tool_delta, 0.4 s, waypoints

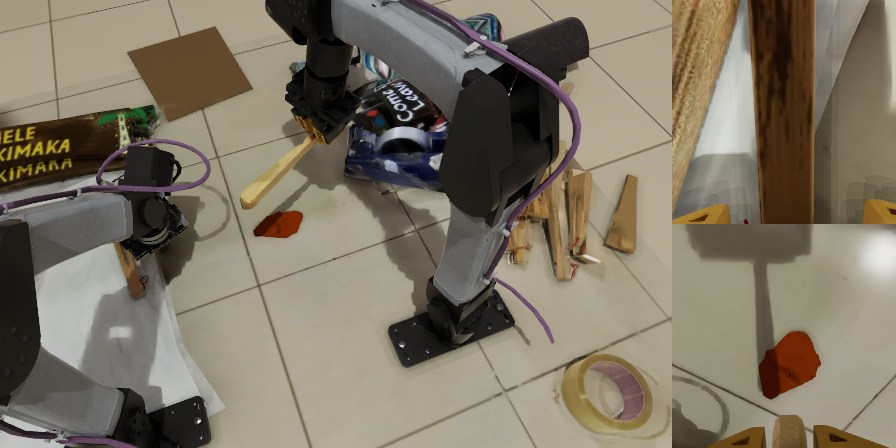R -30 507 461, -12 99 6, 76 13 -64, 12. L -332 672 375, -35 86 36, 73 1 69, 43. Camera 697, -1 86 50, 100 1 0

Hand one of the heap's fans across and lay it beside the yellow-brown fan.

R500500500500500500488 L489495511500497502502
